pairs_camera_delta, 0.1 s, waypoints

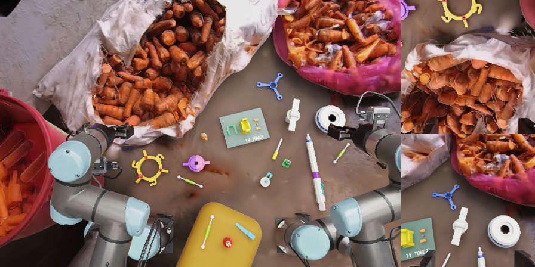R 447 -21 876, -1 -26 97, 100 0 1, 87. L -271 -24 871, -1 -28 96, -100 1 0, 88. Camera 1265, 0 -24 -97

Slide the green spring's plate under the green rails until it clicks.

R: position x=-2 y=+5 z=+12 grip=-6
